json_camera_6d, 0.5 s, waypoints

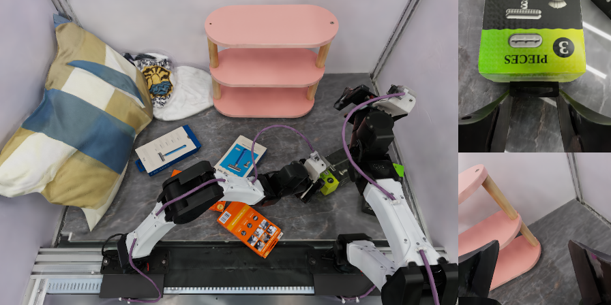R 353 -144 801, 34 -82 46, 88 45 16, 85. L 272 105 992, 80 -12 59, 49 70 -52, 51. Camera 944, -3 -51 -86
{"right": {"position": [0.353, -0.144, 0.801], "rotation": [0.342, -0.346, -0.874, 0.876, 0.453, 0.164], "gripper": 0.085}, "left": {"position": [0.272, 0.105, 0.992], "rotation": [0.350, -0.700, -0.622, 0.490, 0.703, -0.515], "gripper": 0.051}}

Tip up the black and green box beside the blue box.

{"right": {"position": [0.353, -0.143, 0.801], "rotation": [0.340, -0.345, -0.875, 0.874, 0.459, 0.159], "gripper": 0.085}, "left": {"position": [0.289, 0.103, 0.960], "rotation": [-0.055, -0.925, -0.376, 0.714, 0.227, -0.663], "gripper": 0.040}}
